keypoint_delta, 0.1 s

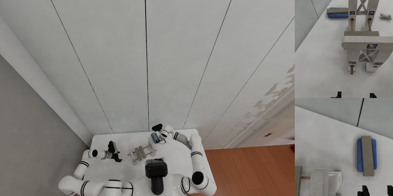R 91 1238 526, -9 98 19, 90 0 43, 43. L -273 1209 378, 34 91 23, 40 8 -91, 61. Camera 1355, -2 75 66, 100 2 0

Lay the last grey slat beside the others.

R502508501496500498503500502 L500500500502501496498500504
